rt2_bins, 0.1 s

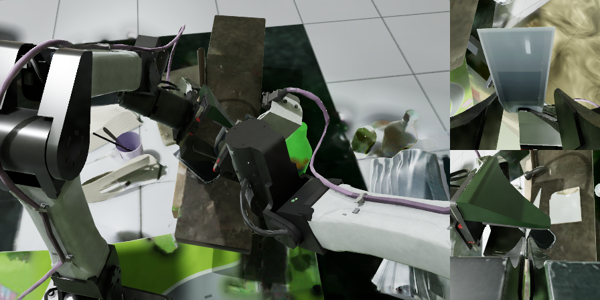R 275 84 140, 84 40 -36, 17 -83 -53, 3. L 288 82 127, 11 -85 -51, 51 -40 77, 58. Camera -120 0 701, 56 12 -82, 21 -98 0

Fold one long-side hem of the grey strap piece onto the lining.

0 128 128 128 128 128 128 255 128 128 128 129 128 128 109
